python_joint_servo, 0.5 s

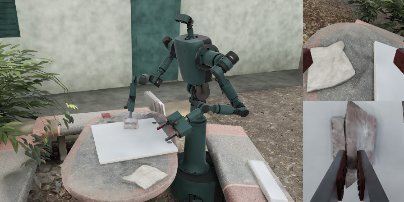R joints 149 -110 34 57 22 -100 -104, 427 -107 113, 9 -8 -99, -33 -94 4, 9. L joints -62 -97 105 -140 22 36 -25, 391 427 217, 92 1 -39, 13 -95 27, 86. Camera 912 1682 902, -32 -88 -34, -94 34 0
right.servo_j([2.602, -1.920, 0.601, 0.990, 0.386, -1.754, -1.818])
right.gripper.move(0.009)
left.servo_j([-1.081, -1.690, 1.830, -2.451, 0.392, 0.625, -0.444])
left.gripper.move(0.086)

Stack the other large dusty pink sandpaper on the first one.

right.servo_j([2.629, -1.954, 0.504, 0.828, 0.465, -1.613, -1.811])
right.gripper.move(0.000)
